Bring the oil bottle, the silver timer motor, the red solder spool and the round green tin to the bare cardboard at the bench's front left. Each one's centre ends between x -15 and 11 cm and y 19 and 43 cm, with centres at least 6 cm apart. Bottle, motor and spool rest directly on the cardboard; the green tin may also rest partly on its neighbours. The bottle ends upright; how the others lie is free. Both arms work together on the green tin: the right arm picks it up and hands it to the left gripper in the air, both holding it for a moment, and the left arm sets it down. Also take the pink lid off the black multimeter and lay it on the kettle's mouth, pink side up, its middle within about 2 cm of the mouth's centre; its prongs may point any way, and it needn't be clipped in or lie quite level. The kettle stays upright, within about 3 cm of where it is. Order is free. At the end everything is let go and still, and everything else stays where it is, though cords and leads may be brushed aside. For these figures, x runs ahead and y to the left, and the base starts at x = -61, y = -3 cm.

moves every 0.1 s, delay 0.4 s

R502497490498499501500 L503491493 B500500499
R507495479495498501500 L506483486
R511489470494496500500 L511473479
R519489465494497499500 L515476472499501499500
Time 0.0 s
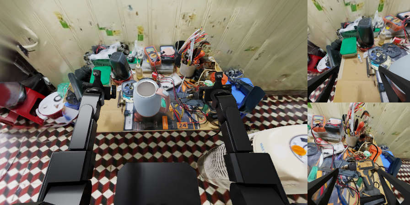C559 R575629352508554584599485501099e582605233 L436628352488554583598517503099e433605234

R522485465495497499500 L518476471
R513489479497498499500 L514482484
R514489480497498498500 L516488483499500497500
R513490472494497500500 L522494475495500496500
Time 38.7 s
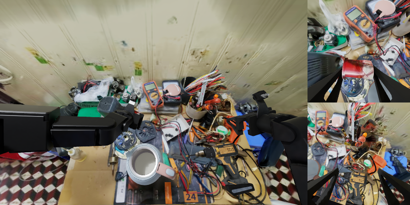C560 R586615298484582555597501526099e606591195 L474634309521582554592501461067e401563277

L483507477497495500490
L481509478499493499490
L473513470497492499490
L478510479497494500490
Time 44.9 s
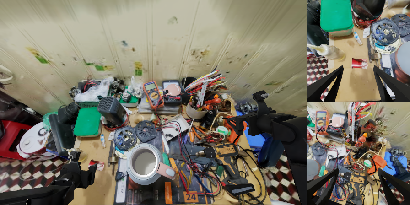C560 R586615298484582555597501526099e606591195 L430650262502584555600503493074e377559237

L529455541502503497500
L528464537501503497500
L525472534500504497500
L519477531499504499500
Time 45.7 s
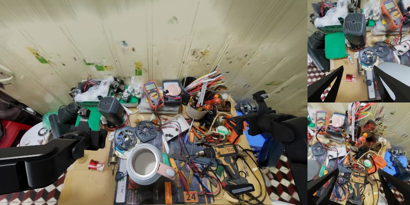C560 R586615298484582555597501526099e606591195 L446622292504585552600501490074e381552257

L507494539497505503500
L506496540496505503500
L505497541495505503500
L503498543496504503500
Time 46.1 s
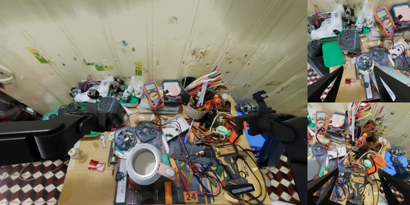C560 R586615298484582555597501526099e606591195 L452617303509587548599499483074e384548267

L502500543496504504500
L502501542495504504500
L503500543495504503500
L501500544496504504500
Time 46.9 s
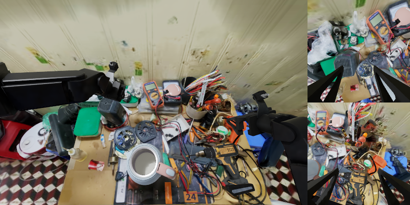C560 R586615298484582555597501526099e606591195 L460617331511595530594499466074e395539285

L491530519
L491537509499499502500
L492541501497500502500
L494536500498500503500
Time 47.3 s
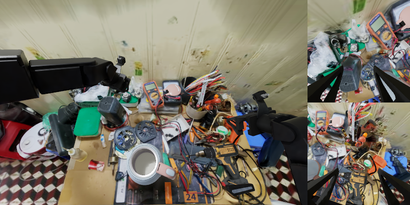C560 R586615298484582555597501526099e606591195 L461623344511596524592499461074e402540291

L495526502
L496521501
L496519499
L496514498
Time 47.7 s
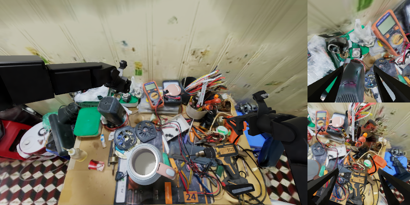C560 R586615298484582555597501526099e606591195 L460636347510597523592499462074e408546294

L497512498
L499511499
L498512499
L499512498
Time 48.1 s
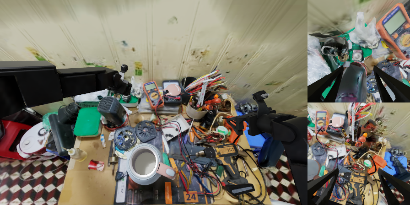C560 R586615298484582555597501526099e606591195 L460641348510597523593500462074e410548294

L498512499
L499511498
L498509497
L498506497
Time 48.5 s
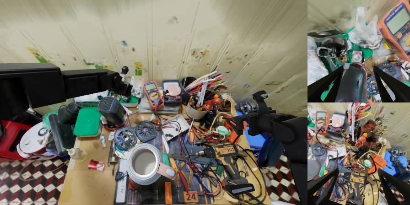C560 R586615298484582555597501526099e606591195 L460644349510597523593500462074e412550294

L498504498
L498504497
L499504497
L499503498
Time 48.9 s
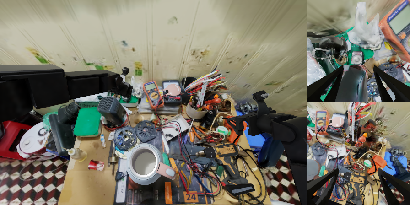C560 R586615298484582555597501526099e606591195 L460646349510597523593500463074e413551295

L500502499
hold
hold
hold
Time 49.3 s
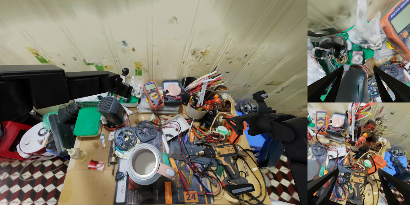C560 R586615298484582555597501526099e606591195 L460646348509597523592500462074e413551295

L500509501500501500500
L501518502500503500500
L501525502499504500500
L499526503499503501500
L496523506500502502500
L496521506500502501500
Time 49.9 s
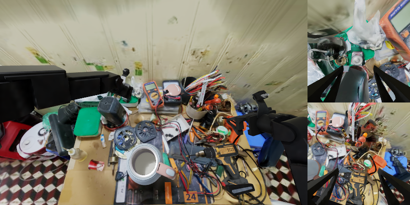C560 R586615298484582555597501526099e606591195 L461649349510597523591500459074e415553295

L495512504
L494504502
L496499502501500501460
L498499502501500500460
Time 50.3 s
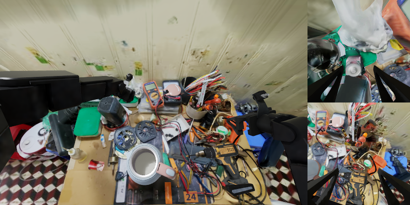C560 R586615298484582555597501526099e606591195 L462659350512597522588499453074e421557296

L499498501500500500460
L498499501500499500460
L498498501500499500460
L500499501500500500460
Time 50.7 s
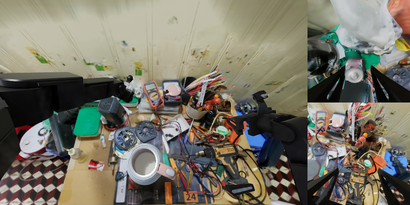C560 R586615298484582555597501526099e606591195 L461660350511597522588500453049e423559296

L501488500
L501477498
L503459496
L505443502
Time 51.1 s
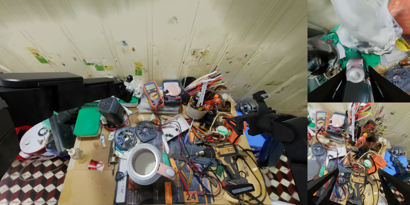C560 R586615298484582555597501526099e606591195 L461660350511597522589501453048e421558296

L510436503503502497490
L512439499502502497490
L511452497501502497490
L510461502502502497490
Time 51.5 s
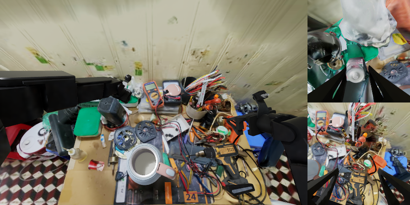C560 R586615298484582555597501526099e606591195 L459648347508598521589502455048e414552295

L506476505502501497490
L504485506502500498490
L501490506
L502490506
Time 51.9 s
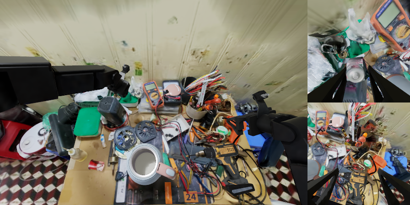C560 R586615298484582555597501526099e606591195 L461635344509598520589501454048e408544295

L503490506
L502490506
L501491506
L500495504
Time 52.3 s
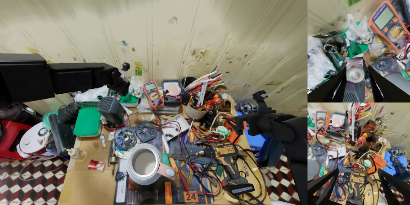C560 R586615298484582555597501526099e606591195 L461633344510597520588501453048e407543294

L500498501
hold
hold
hold
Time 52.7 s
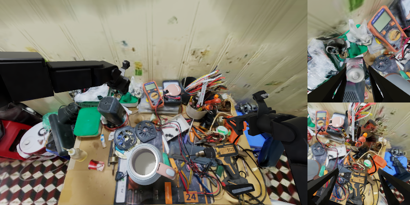C560 R586615298484582555597501526099e606591195 L462631346511597522589501454048e407542294

hold
R500502500499496498472 L504492494
R501505500498493496472 L508484487
R503506501497491494485 L513476479
R503509502496490494500 L515474474
R503507504497491495500 L514475473500503498490
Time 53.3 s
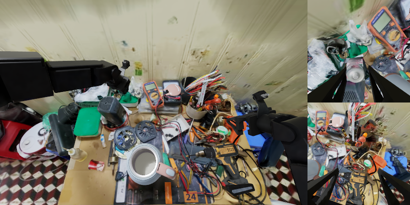C560 R586615298484582555596501527086e608590196 L462630345510597521589501455048e406541294

R504507503496491495500 L507484469500503499490
R503508502496490494500 L498490465
R503508503496490494500 L493495460
R504508503496490494500e520486517 L490501458
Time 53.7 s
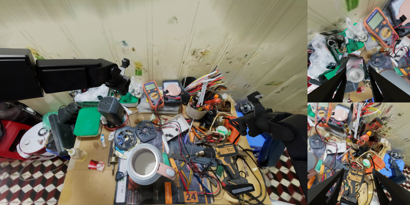C560 R586617298483585550591495540070e613587198 L465621337510597521589501455048e402538292

R504509503496490494500e520485517 L490507456
R505508502496489493500 L488512454498502500490
R503505503498494496500 L492513465497502500490
R503505503498494497500 L492511465497502500490
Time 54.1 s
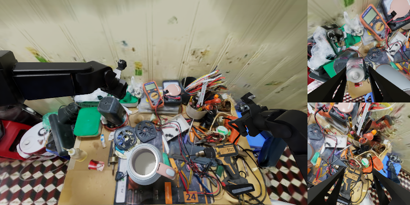C560 R586620298483589543584491553070e618584203 L462615326511596524589501455048e396536287

R503507502497491495500 L489509464
R505508503496490493500 L485512453496501501490
R505505504497495495500 L491512464496501501490
R504505503497495496500 L494510468497502500490
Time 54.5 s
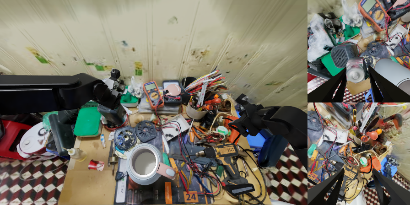C560 R586623298483591537576488564070e623580208 L458616316512596525589501455048e390536280

R504507502497491495500e511489515 L491509464
R506508503496490493500e513487519 L484513453497500501490
R507504503498494495500 L490512464496501500490
R504504503498494496500 L494512465496501500490
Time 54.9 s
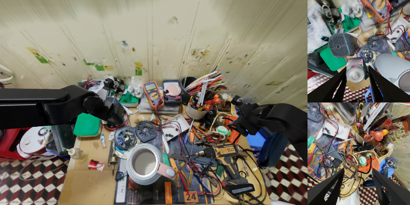C560 R586625299484594532568487572070e626578213 L454617306512596525589501454048e385536274

R504507500497491495500 L491513464498499500490
R506508504496490493500 L488518451496499500490
R506505504498495495500 L491514464496500501490
R504504504498495496500 L494515467496499500490
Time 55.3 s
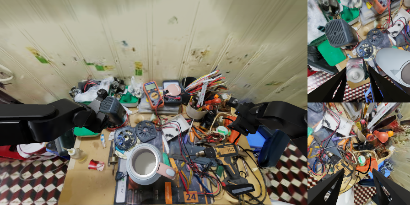C560 R586627299486595527558486580070e629575218 L450618296511596526590502456048e381536268

R504507500496492495500e506492515 L493517466498498500490
R506507503496490493500e506491519 L489523454496497501490
R508504503498494495500 L493517466496499501490
R505504503498495496500 L495518468496498500490
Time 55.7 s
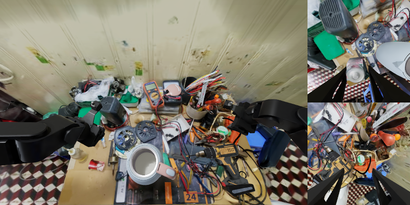C560 R587630299490597522548486587070e630574223 L446622285511596526591501458048e379538263

R504507501497491494500 L494521468498496500490
R505507504497490494500 L490528455495495500490
R504504504498495496500 L493520470496497501490
R505505503498495496500 L490521474497496502490
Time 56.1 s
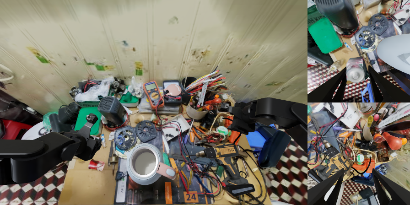C560 R587632299493598517537487592070e631572228 L443627276510596527592502462048e378542259

R503507501497492495500e502494516 L492525474499495501490
R504508503496491494500e501494519 L491533462496494501490
R506504503497494495500 L495524474497496501490
R506505503498495496500 L497523478498496501490
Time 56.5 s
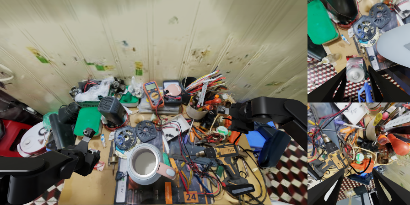C560 R588634300499599512523488596070e631572233 L440635264509596526595500469048e377548254

R504507501497491495500 L497526475499494500490
R503509503496490494500 L494533463497494501490
R501505505498495496500 L495523474497497501490
R499509504498495497500 L495523477498497501490
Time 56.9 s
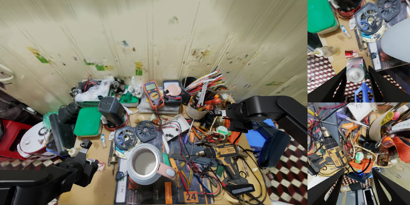C560 R589636300503600509513490599070e631571238 L438642258507596527597500475048e378553250

R498515502497491496500 L495527475499494500490
R497518504496491496500 L494534464497494501490
R499525506497492496500e490506518 L494535469497496501490
R504533507497493495500e489506519 L495535476498496501490
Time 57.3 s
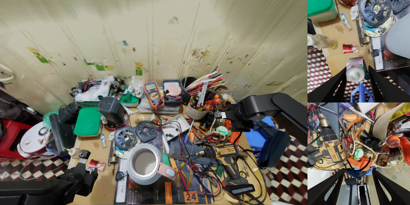C560 R592638301511599507501493600070e630570242 L436650250505596527598500482048e379559245

R506534503496495495500 L494533481499497502490
R504532503497498497500 L497531482
R503527504 L498527487
R503523504 L499523490
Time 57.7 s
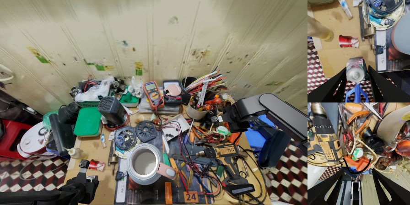C560 R594647302518598505488497599070e627572246 L434662242503596526600499490048e381564241

R502518504500500499500 L499519489
R500515503 L499516487
R496510503 L500511488
R497508504500500499500 L500511489
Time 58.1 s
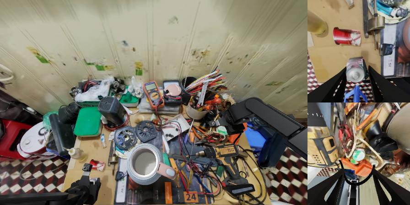C560 R598658303521598503486500599070e625573251 L434671240502596526600500491048e384569240

R497508505 L502512489
R495509503 L502513489
R496509503 L501512488
R497509504 L500512488
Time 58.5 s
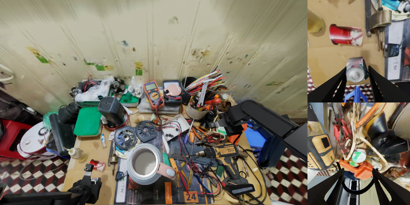C560 R600662304523597503486500599070e623574252 L433674240502597526600500491048e385572240

R497508504 L501512488
R495505503 L502509488
R495503503 L502505488
R494502503 L501504488
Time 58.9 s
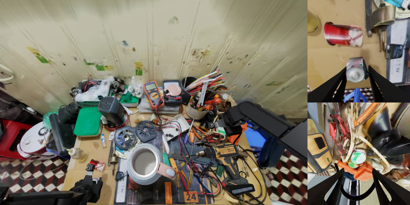C560 R600665304523597503486500599070e623574253 L433677240502596526600500491048e386573240

R494502503 L502504488
R493502503 L501504488
R493501503 L501504488
R494501503 L502503490
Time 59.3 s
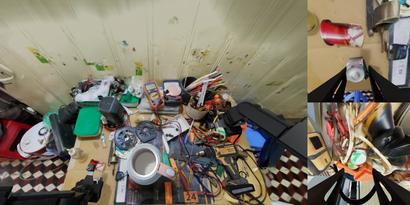C560 R601666304523597503486500599070e622575254 L433678240502596526600501491048e387574239

R498500502 L502502495
L501501498
L500500498
L499500498
L500500498
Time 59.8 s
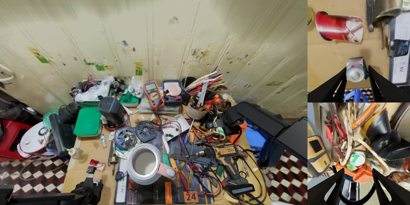C560 R599666305522597503486500599070e621575254 L433679238502597525600500491048e387575239

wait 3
L500500500500500500527
L500500500500500500527
L500500499500500500525
L500500500500500500506
hold
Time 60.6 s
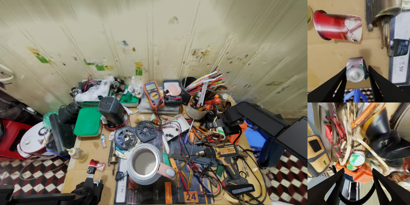C560 R599666305522597503486500599070e621575254 L434679238502597525600500491059e388575239

hold
hold
R504507499 L500492500
R507513498500500501500 L500483500
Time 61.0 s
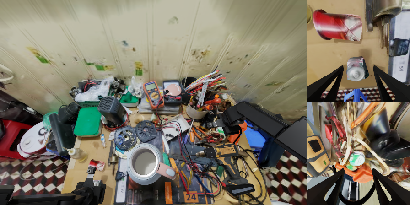C560 R599667305522597504486500599070e621575255 L433679238501597525600501491074e387574239

R510517496499501502500 L502470500
R512518496 L501463502
R510516498499501504500 L503459504
R505514498498501507500 L505462504
R504511497498501505500 L506470505
R505511494498500504500 L504476506
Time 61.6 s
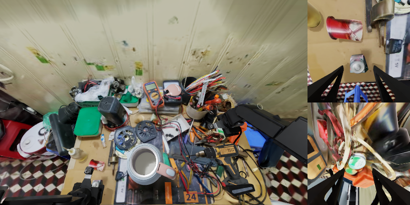C560 R602672305520598504486499599070e621575256 L432671237500597524600502492074e384571238

R502510495498500505500 L503478507
R502510495498501504500 L501480507
R501509495498501504500 L501483507
R500508494498500503500 L501487507
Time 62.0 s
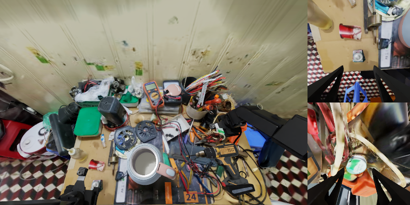C560 R603676306510599503486499599070e620574258 L433660235501597523600501492074e380564238

R500507495499500502500 L501488508
R499507495499500503500 L501489507
R499507495499500503500 L500489507
R499507495498500503500 L499489506
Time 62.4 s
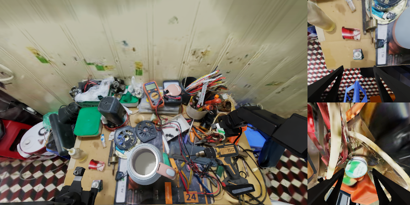C560 R603678305505600501487499599070e620574259 L434654236501597524600500492074e378562238

R499507495 L499490506
R499506495 L499493507
R499504495 L500495507
R499503495 L500496507
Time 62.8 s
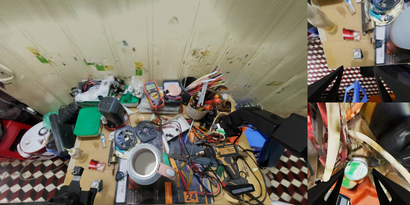C560 R603680305500600501487499599070e619574260 L434651236502597524600500492074e378560238

R499503495 L499497507
R499503495 L499497507
R499503496 L499497507
R499502496 L500497504
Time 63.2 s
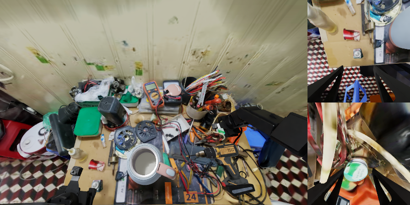C560 R603680306500600501487499599070e619574261 L434650236502597523600500492074e377559238

R499502496 L501499502
R499502497
R499502497
R499502497
R499502497
